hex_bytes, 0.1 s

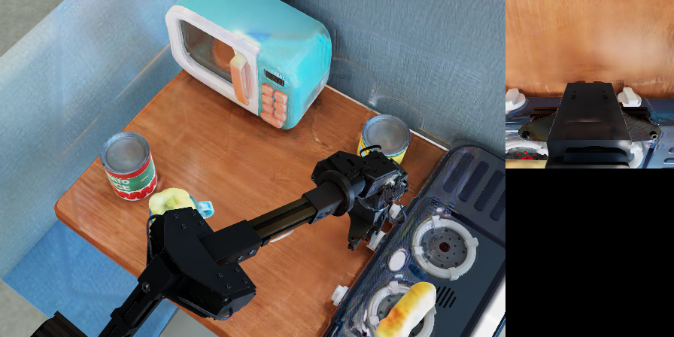R 156 823 345, 8 100 -2, 58 -2 82, 8. Camera 859, 0 88 47, 100 0 0

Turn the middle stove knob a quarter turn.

8597F775A8198178070A4
